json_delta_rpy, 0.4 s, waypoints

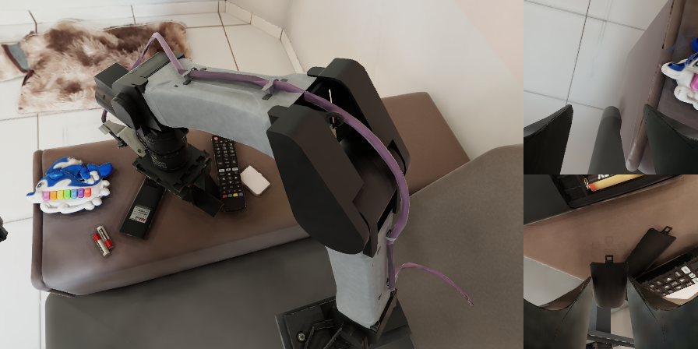R 283 -25 45, -4 -3 -100, 66 -76 0, 32. L 289 308 70, 69 16 -70, 24 -97 1, 68. Camera 55 1 586, 38 -26 -89, -29 -95 16

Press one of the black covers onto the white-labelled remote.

{"right": {"position": {"x": 26.5, "y": 20.1, "z": 23.7}, "rotation": {"roll": 3.3, "pitch": -2.0, "yaw": 46.9}, "grip": 0.00}, "left": {"rotation": {"roll": 0.1, "pitch": 0.0, "yaw": 0.0}, "grip": 0.77}}
